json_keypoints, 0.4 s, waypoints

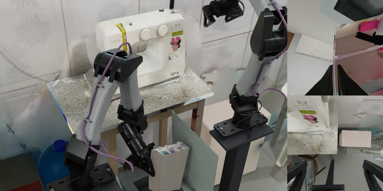R 272 -346 315, 47 0 -89, -1 -100 0, 90. L 12 49 -56, -77 -21 -60, 44 -85 -28, 7. Camera -711 441 903, 71 -35 -61, -44 -90 0
{"right": {"points": [216.4, -346.5, 420.9, 272.7, -291.7, 314.9, 271.9, -401.3, 314.4]}, "left": {"points": [104.8, 73.8, 16.0, 18.0, 37.6, -59.7, 6.2, 60.4, -52.3]}}

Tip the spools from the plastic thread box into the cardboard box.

{"right": {"points": [216.5, -346.5, 420.9, 272.7, -291.6, 314.9, 271.9, -401.2, 314.4]}, "left": {"points": [112.7, 112.8, -21.3, 23.0, 40.3, -55.7, 11.0, 55.5, -50.6]}}
